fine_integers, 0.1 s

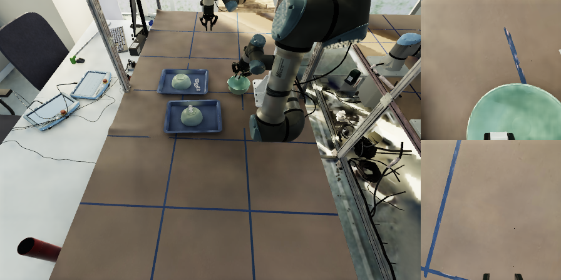R 449 -506 177, 0 0 -100, -97 -25 0, 30. L 245 -26 119, 24 -28 -93, -92 25 -31, 21. Camera 382 1126 999, 2 -59 -81, -100 -3 0
44850,-50616,17720,24801,-19280,13,3015,24526,-2642,11936,-18118,24639,-5821,2148

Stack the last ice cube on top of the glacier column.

44855,-50630,17730,24795,-19276,17,2984,24441,-2642,12167,-18117,24638,-5824,0
